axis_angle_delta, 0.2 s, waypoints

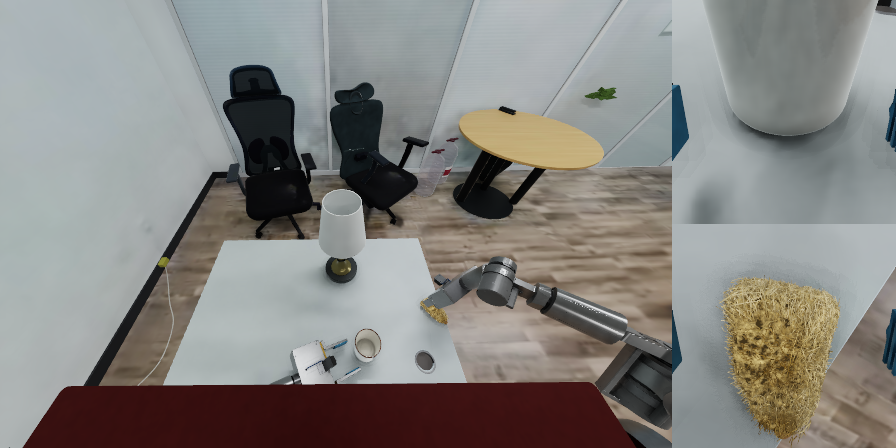R 358 -345 78, 18 11 -98, 51 -86 0, 74. L 190 -40 38, 40 -85 -35, -91 -42 0, 74. Base. Camera 54 -5 799, 67 0 -75, -1 -100 -1

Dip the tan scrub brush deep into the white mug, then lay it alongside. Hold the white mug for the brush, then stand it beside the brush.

right position: -0.1 0.4 -1.4; rotation: 0.57 0.68 0.45 0.3
left position: 0.7 -1.6 -0.8; rotation: 0.79 0.61 0.01 0.2
base: 0.0 0.0 0.0
